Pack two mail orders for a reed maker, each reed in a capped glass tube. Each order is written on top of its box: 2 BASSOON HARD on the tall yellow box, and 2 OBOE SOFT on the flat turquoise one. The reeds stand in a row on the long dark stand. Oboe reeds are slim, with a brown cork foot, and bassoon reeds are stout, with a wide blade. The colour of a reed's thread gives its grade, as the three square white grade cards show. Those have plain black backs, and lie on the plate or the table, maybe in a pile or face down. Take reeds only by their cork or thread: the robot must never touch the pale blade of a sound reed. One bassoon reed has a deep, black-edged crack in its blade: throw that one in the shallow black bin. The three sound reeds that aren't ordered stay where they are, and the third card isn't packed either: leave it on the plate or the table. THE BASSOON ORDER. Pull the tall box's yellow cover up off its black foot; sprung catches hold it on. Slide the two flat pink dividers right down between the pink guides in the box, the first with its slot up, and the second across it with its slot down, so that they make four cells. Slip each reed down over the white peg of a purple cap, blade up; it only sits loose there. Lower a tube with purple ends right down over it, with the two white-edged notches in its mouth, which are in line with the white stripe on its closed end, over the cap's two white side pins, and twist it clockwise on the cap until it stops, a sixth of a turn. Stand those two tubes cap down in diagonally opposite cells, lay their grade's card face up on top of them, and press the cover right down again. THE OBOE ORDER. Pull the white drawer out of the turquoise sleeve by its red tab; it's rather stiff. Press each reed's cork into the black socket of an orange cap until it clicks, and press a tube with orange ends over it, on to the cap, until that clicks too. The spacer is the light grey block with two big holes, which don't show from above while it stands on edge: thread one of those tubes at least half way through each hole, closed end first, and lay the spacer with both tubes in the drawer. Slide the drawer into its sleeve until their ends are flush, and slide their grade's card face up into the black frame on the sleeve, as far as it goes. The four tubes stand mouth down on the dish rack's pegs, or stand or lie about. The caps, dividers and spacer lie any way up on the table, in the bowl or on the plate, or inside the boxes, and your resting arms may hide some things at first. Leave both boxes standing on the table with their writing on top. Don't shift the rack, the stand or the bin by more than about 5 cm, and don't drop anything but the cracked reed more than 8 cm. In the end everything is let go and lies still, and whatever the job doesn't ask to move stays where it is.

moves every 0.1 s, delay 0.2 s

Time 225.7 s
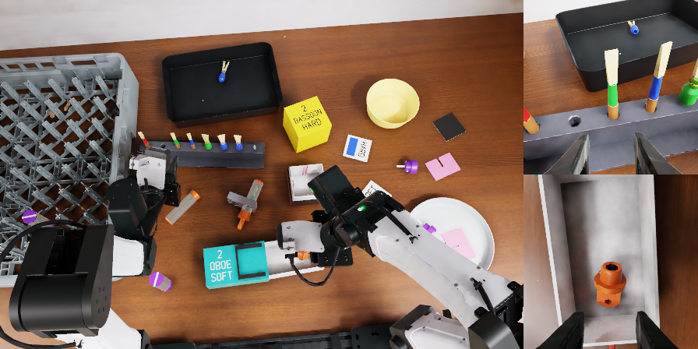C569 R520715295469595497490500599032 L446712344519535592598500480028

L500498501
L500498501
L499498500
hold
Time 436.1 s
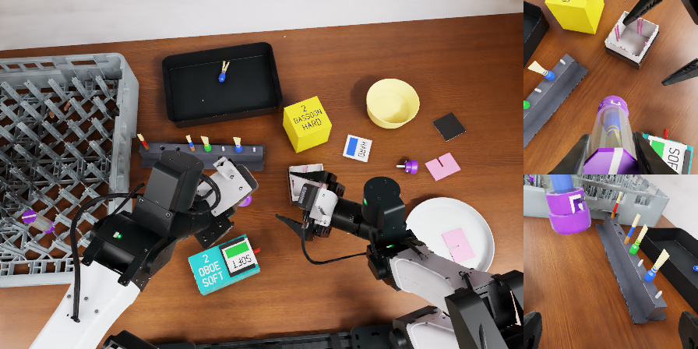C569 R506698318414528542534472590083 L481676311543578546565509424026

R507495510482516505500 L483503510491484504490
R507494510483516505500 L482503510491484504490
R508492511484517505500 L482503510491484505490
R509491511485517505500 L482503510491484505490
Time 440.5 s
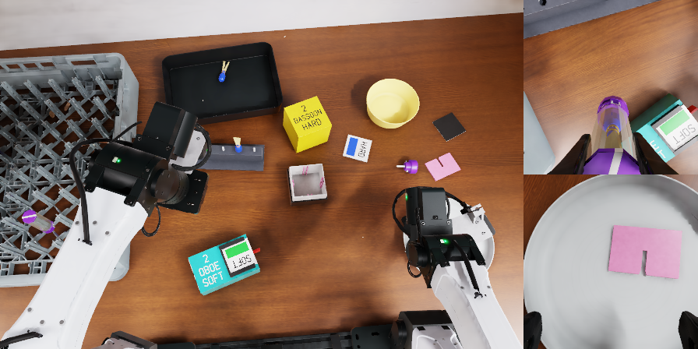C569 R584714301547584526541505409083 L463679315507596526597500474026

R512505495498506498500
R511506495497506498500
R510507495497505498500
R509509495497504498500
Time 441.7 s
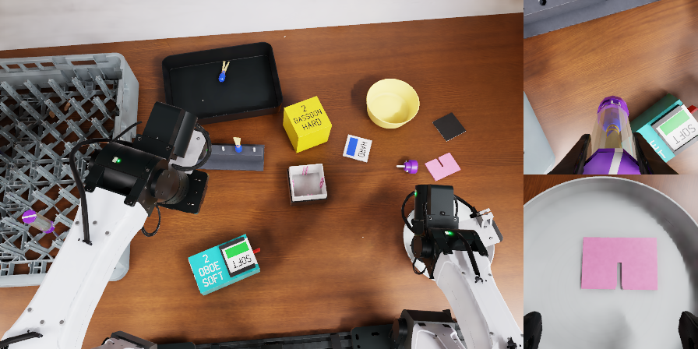C569 R588717299550584519534501406083 L463679315507596526597500474026

R503502498
R502501499
hold
hold
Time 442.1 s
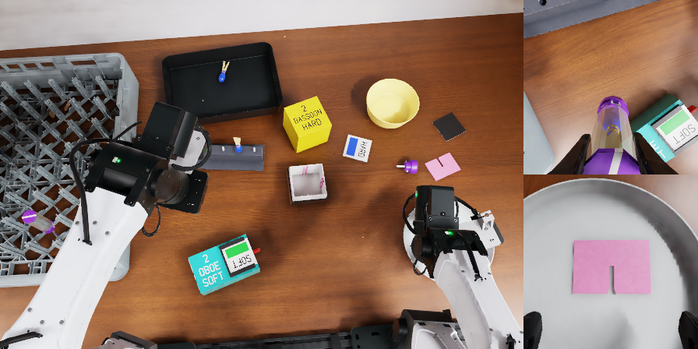C569 R589718298552584517532499405083 L463679315507596526597500474026

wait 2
R501503501
R502505501
R503508500
R503508500
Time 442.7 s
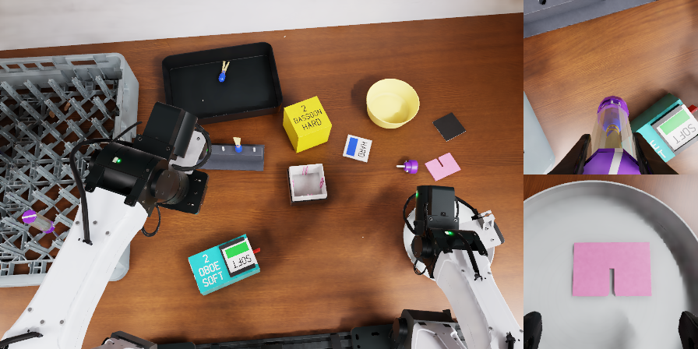C569 R590718298552584517532500405083 L463679315506596526597500474026

R501506500
R501506500
R501506501
R502508501
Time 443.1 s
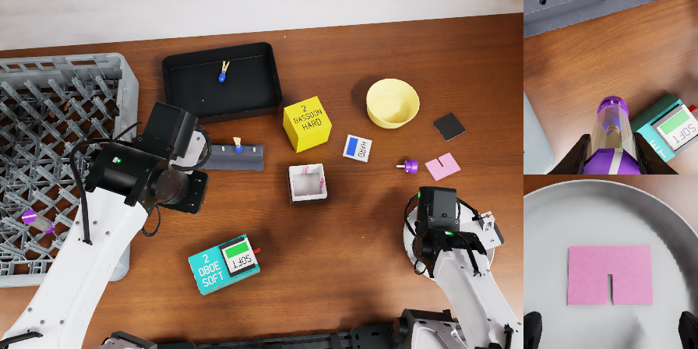C569 R591720298553583517531499405083 L463679315506596526597500474026

R502509501
R500506500499498502500
R500506500499498502500
R500507502500498502500
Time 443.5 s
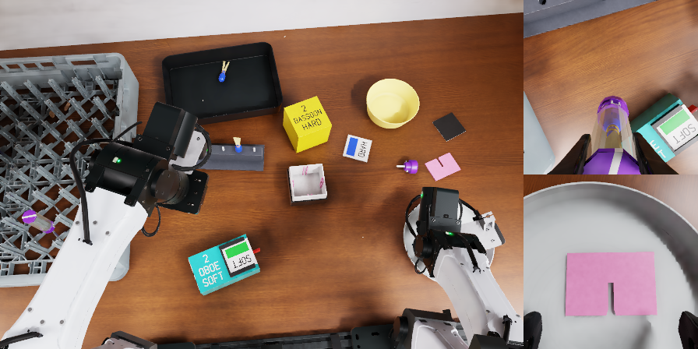C569 R593723298553583516531499405083 L463679315506596526597500474026

R501509502500498503500
R500510501499498503500
R500509501499498503500
R500509502499498502500
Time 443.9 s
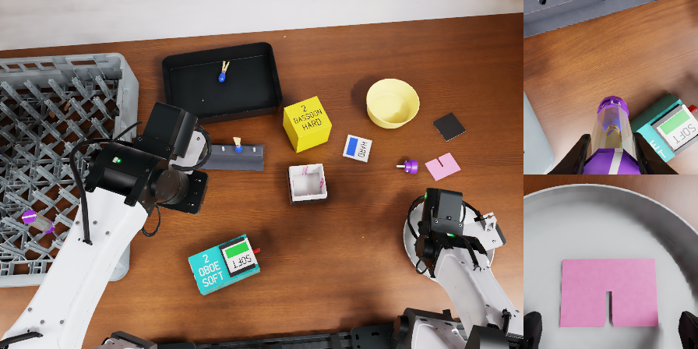C569 R595724299553583517531499405083 L463679315506596526597500474026

R500509502
R499508502499498502500
R498505501499499503500
R497503501500499503500
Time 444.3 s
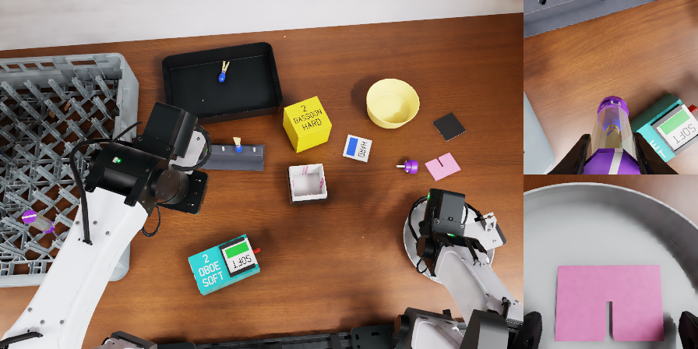C569 R596727299554583517532499405083 L463679315506596526597500474026

R497503501500499503500
R497503501500499503500
R496503501500499503500
R496502501
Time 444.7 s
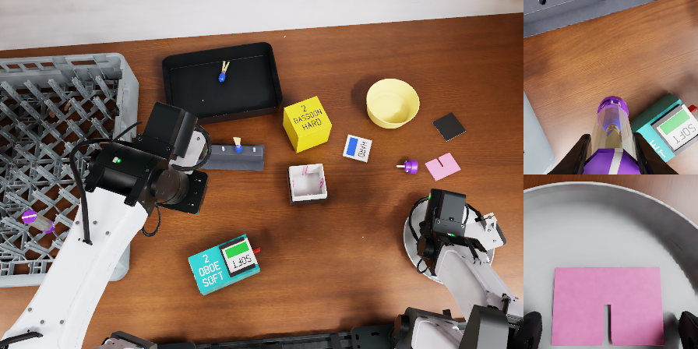C569 R596727299553583517532499405083 L463679315506596526597500474026

R496502501
R496502501
R497502501
R497502501
R495489505502499500500
R494476508504500498500
R489461515509500497500
R488449525516501496500
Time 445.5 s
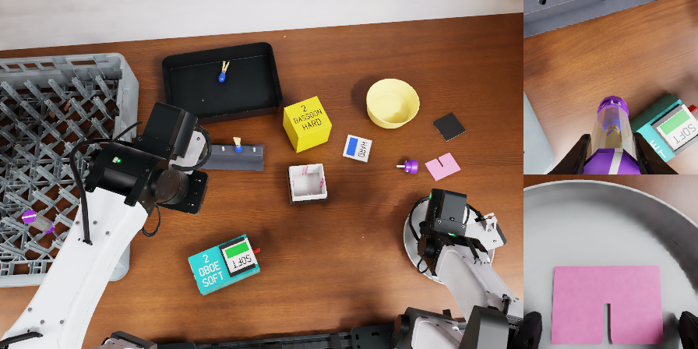C569 R594727298551585514533496406083 L463679315506596526597500474026

R490449524517503496500
R491455516514504496500
R493469506508504498500
R494478501506504498500
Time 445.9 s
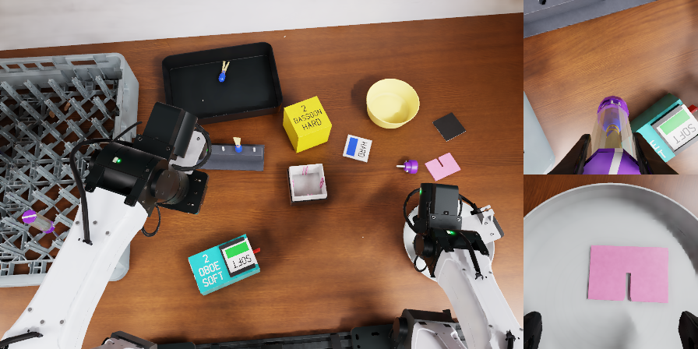C569 R588716301549584522536503407083 L463679315506596526597500474026

R500488501504504498500
R504494503504504497500
R507497503503503497500
R508500502502503497500
